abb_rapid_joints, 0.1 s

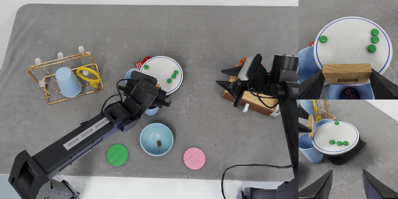R joints -5 86 73 -40 -53 -47, 375 -202 229, 42 76 -50, 87 -49 0, 39. L joints -43 93 70 -19 -19 -15, 365 26 173, 72 -25 -65, -34 -94 -1, 58. Camera -2 2 976, 37 3 -93, 2 -100 -2
T_ROB_R: MoveAbsJ [-5.1,86.4,73.3,-39.7,-53.0,-47.4], vmax, fine, tool0;
T_ROB_R: g_MoveTo 38.9;
T_ROB_L: MoveAbsJ [-43.3,92.9,69.9,-19.1,-18.7,-15.4], vmax, fine, tool0;
T_ROB_L: g_MoveTo 57.6;

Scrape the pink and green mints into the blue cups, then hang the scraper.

T_ROB_R: g_MoveTo 40.1;
T_ROB_L: MoveAbsJ [-43.1,92.2,73.3,-23.2,-18.0,-14.9], vmax, fine, tool0;
T_ROB_L: g_MoveTo 16.3;
